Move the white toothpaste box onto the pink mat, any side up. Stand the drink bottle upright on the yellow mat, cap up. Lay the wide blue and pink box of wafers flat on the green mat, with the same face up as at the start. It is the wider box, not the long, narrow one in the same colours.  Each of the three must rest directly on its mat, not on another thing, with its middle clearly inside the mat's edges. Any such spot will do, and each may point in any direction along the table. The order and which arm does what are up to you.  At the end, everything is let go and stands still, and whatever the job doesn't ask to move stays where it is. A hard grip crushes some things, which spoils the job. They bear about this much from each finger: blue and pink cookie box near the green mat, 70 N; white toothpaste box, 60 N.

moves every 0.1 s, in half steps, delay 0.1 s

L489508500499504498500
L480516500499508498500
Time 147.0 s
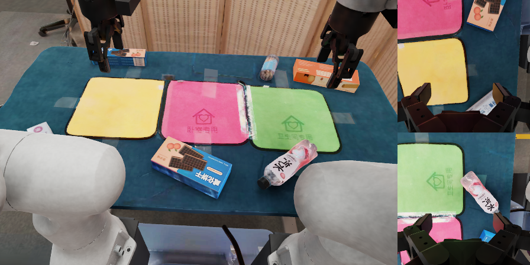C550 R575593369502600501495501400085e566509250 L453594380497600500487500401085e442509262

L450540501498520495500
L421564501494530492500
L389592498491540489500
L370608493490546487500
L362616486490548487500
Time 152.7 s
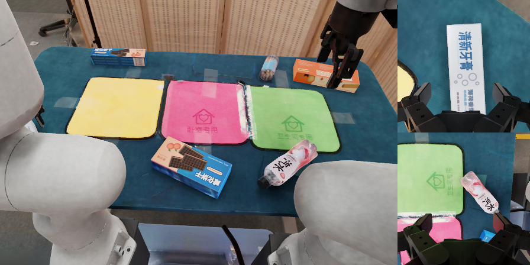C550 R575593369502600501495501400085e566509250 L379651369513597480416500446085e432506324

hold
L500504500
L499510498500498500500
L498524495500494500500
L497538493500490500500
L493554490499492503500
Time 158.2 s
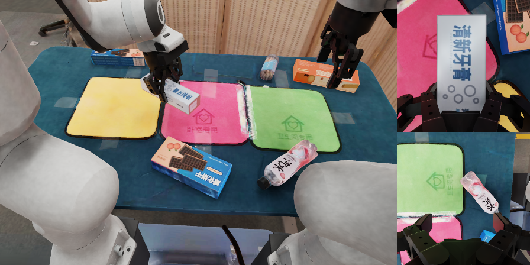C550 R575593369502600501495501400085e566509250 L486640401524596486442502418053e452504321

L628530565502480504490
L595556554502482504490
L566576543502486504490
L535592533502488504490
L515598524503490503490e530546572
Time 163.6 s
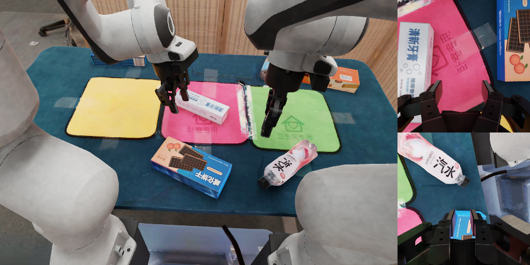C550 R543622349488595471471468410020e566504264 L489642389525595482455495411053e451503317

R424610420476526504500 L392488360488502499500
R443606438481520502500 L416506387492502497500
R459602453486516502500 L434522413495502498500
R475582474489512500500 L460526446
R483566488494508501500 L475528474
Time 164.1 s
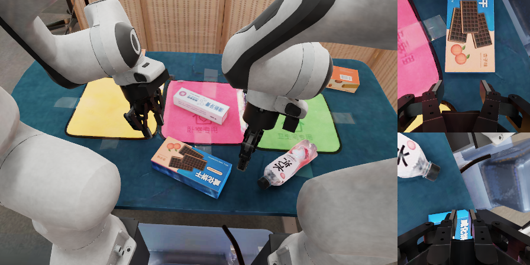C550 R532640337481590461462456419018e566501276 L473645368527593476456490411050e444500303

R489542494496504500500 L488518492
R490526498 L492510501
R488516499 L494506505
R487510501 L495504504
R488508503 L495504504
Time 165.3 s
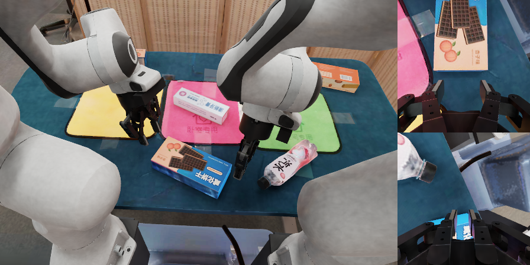C550 R530646335480589459459455421018e564500285 L471648365526594476455490411050e443500303

R496502502 L498500505
L498498505
L498498505
L498498505
R499510503 L500506504
R502518504 L499514503
R502540504501496502500 L500536500498496501500
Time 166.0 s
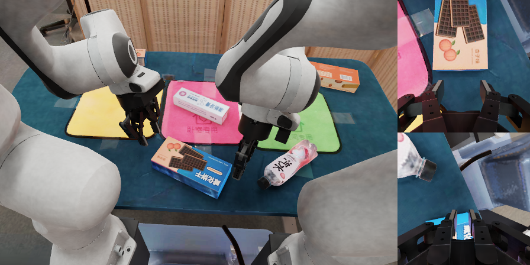C550 R530647336480589460459455421018e564501287 L471648365526594476455490411050e444501305

R502558504 L503556497
R499570503 L506570495
R496578500 L510578493
R486566504 L518566492
R478552510 L526552495
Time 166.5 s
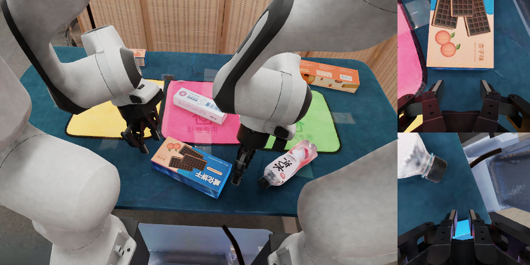C550 R530656336480590461460456419018e561501298 L470658364527593477457490410050e448502314

R470532516 L535530495
R465516520 L540514497
R469506519 L539502498
R475500513 L532498499
R484498509 L524496500
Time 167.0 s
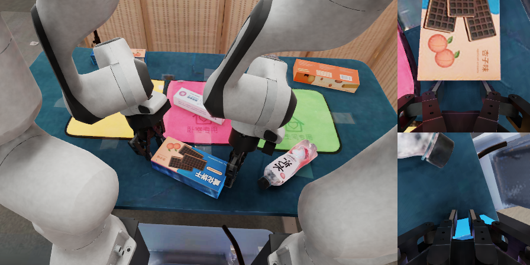C550 R526662338480589459461455420018e559504309 L474663362526593476456489411050e453504321

R486498508 L524496500
R486490508 L522486499
R486482508 L522478499
R486460508 L523458498
R488440508 L523436498
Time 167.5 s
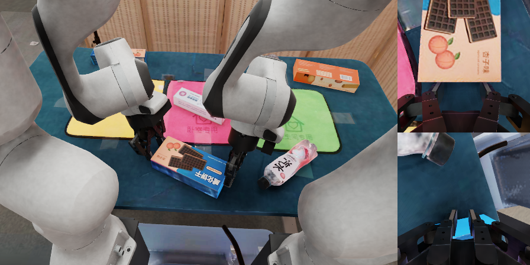C550 R526661338480589459462455420018e559504309 L474663362526594476456489411050e453504320

R487432506 L523430496
R492432506 L524428489
R495444504 L527440481496496495500
R500458500 L529452478496496495500
R502470499 L531464477494496496500
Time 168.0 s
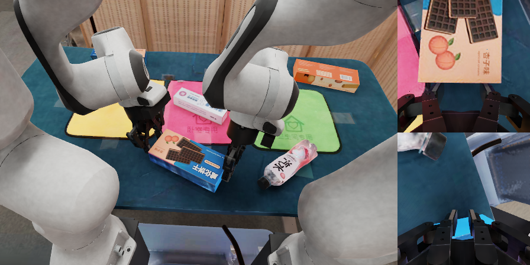C550 R524655339479589460461454420018e560502302 L473657365524595478455491411050e449502315

R501476497 L531470477494498496500
R499478498 L532472479492498497500
R500478500 L530472480492498497500
R500480500 L530472480492498497500
R500480500 L530472480494498496500
R500480500 L531472481494498496500
R500478500 L531472481494498496500
R500478500 L531472481494498496500
R500478500 L531472481494498496500
R500480500 L531472481494498496500
R500478500 L531472481494498496500
R500500500500500500500 L500500500500500500500
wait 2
L504498498
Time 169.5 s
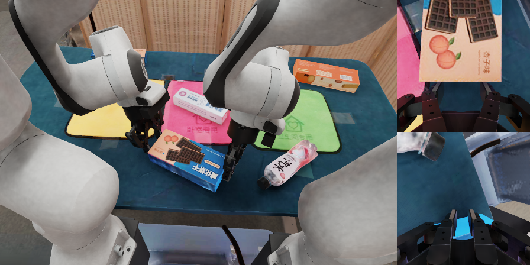C550 R524655339479589460461454420018e560502301 L472657365524595479456492411050e449502313

L505496498
L506496499
L506496499
L506496499
L506496499
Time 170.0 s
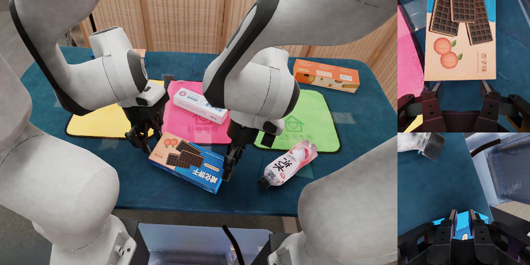C550 R524655339479589460461454420018e560502301 L472657365524595479456491411050e449502313

L506496499
L506496499
R502502499 L506500499
R502508499 L505502498
R502518499 L505512498
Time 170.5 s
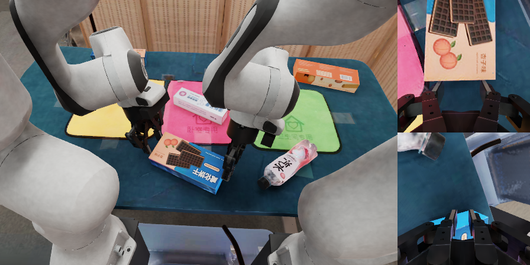C550 R524655339479589460461455420018e560502302 L472657365524595479456492411050e449502314

R502530499 L504522498
R504538498 L503530501
R503542497 L501536502
R505542498 L501538506496502500500
R508538499497500499500 L499536512493504499500
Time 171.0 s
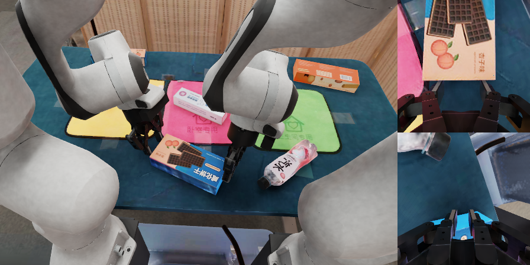C550 R525658340479590461460456420018e559503305 L472659365526594479456493410050e450503316

R509530500 L498534514493504499500
R509524500 L498530514493502499500
R509518500 L496522511494500501500
R507512501 L495516509
R506510499 L494510505
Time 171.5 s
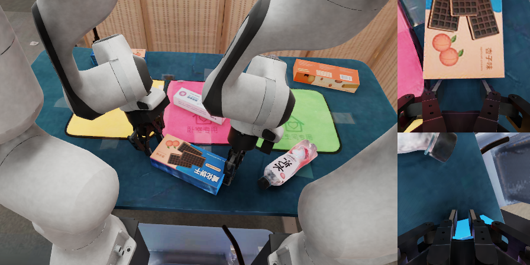C550 R525662340479590461459456420018e559504310 L473663366527594477455491411050e453504323

R504508500 L495508504
R506508499 L495506502
R506508499 L495506502
R506508499 L495506502
R506508499 L495506502
R506508499 L495506502
R504506500 L493506503
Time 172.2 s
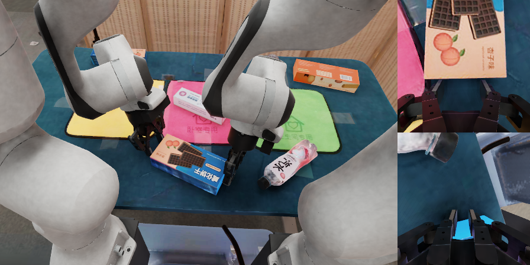C550 R525662340479590461459455420018e558504311 L473663366526593476455490411050e453505324

R504504498 L493506503
L492506501
L492506501
L492506501
R498500501 L496504500
R495500502 L501504497
R488496508 L508500494
R481494511 L517498488
R479494512 L520498486
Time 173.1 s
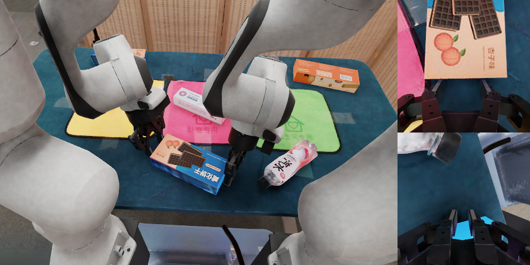C550 R526663340479589460460455420018e558505312 L473664366527593476455490411050e453505324

R478494510497498499500 L524496485
R480494505 L524496485
R482492504 L524496485
R482480504 L524484485
R482468504 L524472485
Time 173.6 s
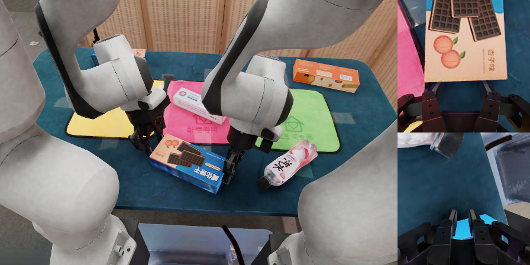C550 R525663341479589461460455420018e558505312 L473664366527593476455490411050e453505323

R482448504 L522452486
R484428507 L519432485
R484410509 L519416483
R484400509 L518404481
R484410507 L516414477
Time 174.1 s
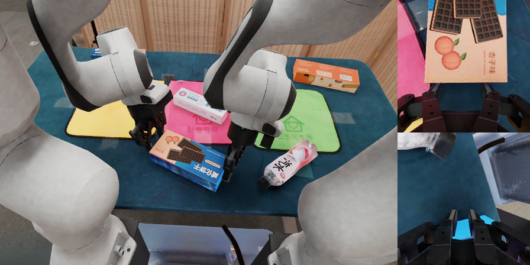C550 R525659341478588458461453421018e559504308 L474660367524594476455489411050e451504320

R485426505 L515428476
R484460503504500494500 L516462473
R484490503 L515492471
R483498501 L515502471
R481498502 L516502473
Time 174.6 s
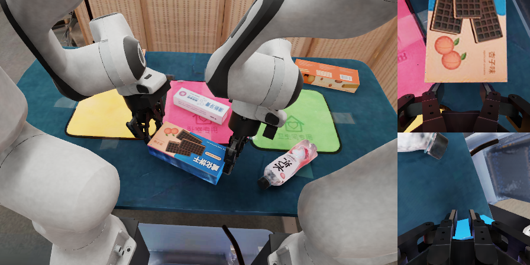C550 R524651341478588459461453420018e561501299 L473652368526594477456490411050e447501310

R483496506 L517500479
R482494508 L516496482
R483492510 L517496484
R483492510 L517494484
R483492510 L517494484
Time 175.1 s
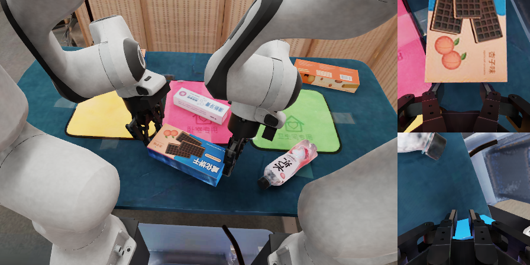C550 R524651341478588458461453421018e561501299 L473652367526594476456489411050e447501310

R483492510 L517494484
R483492510 L519494483
R483492510 L519494483
R483492510 L519494483
R483492510 L519494483
R483492510 L519494483
R484486509 L519490483
R484482509 L519484483
R484466509 L519468483
R484450509 L519454483
R485428507 L520430482
R487410506 L520412480
R496404511 L530406484
R506404517 L538406487500498496500
R527420530504498498500 L558420498500496496500
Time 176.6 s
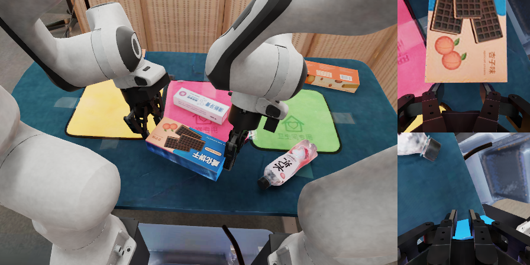C550 R524645341479589458461454420018e563501291 L473646367525594476456489411050e444500303

R544436539502496499500 L572436504499496498500
R563454551500494500500 L593456515497494499500
R577470559500492500500 L607470522497494499500
R586480564498492501500 L616482528495492498500
R588486568498490501500 L620492531495492498500
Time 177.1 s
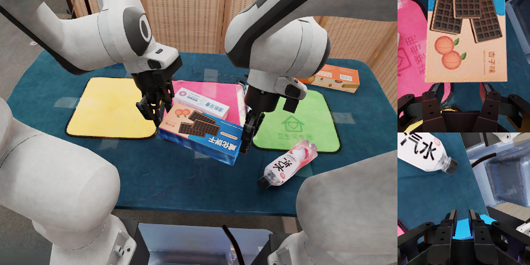C550 R536635349481590460463456418018e566500285 L483636372527594479459491409050e443500298

R587490570496490502500 L620498538495492498500
R585492571496488500500 L619502540496494500500
R585492571494488501500 L620504542497494499500
R586492573494490501500 L621504544497492499500
R586492573495490502500 L622504546497492499500
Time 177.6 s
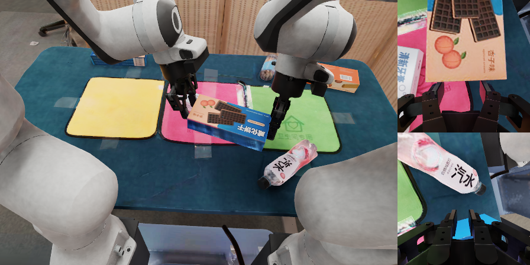C550 R552635359484590460467457416018e567500293 L499635379528594479464490407050e449501307

R585492571495490502500 L622502546499492498500
R585490571495488502500 L624502547499492498500
R584490569496488500500 L624502547499492498500
R584490569496488500500 L624502547499490498500
R584490569494490501500 L625500548499490498500
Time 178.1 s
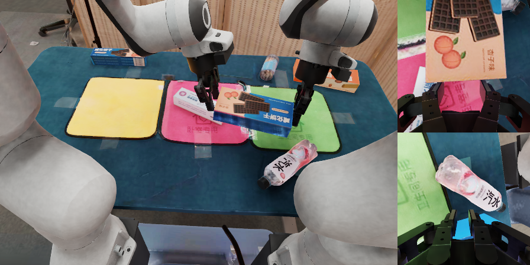C550 R571636372485590459471457414018e571502305 L515635388529594480469489406050e456504318

R583490568494490501500 L625500548501490497500
R585490567494490501500 L626500550501492497500
R585490567494490501500 L627500552501492497500
R583490566494490501500 L627500552501492497500
R580492565494490501500 L625500553502492499500
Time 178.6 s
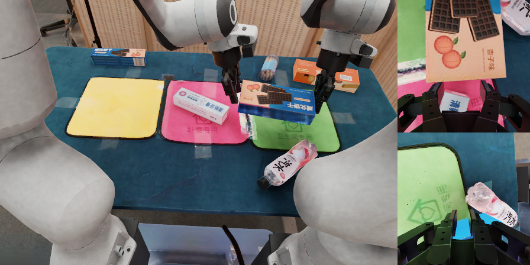C550 R591636386489591459476458413018e576507318 L535636398531593481475488404050e465509328

R579492563492490501500 L622502552502492499500
R563502552492490501500 L608512545502494499500
R553512544492492501500 L597520539
R528530529492494501500 L574538528
R512542517492496501500 L557550520502498499500
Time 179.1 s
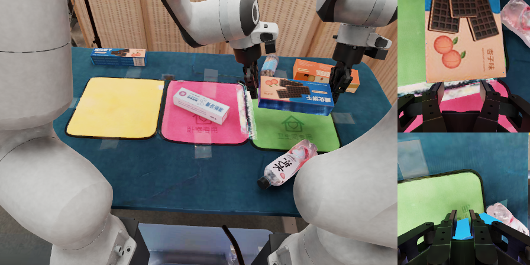C550 R606638396491591459481458412018e580512328 L549638405531593482479488403050e472515335

R498554505494498501500 L546560514
R493560503 L540564510
R492560501 L539564509505498498500
R489556500 L537560509505500496500
R488548503 L535552510506500495500
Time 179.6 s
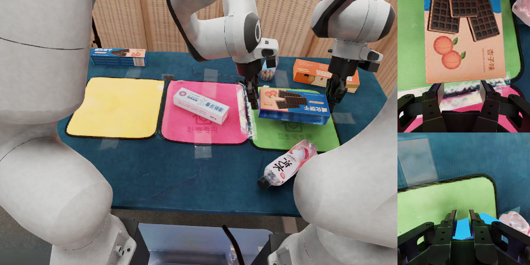C550 R608652398491589456482455413018e583519337 L552652406529594481481486403050e478522343

R488542503 L534546513506500493500
R488532503 L533536514506502493500
R488526503 L530528513506502493500
R496514502 L523516516506502493500
R503506501 L516508517507502492500
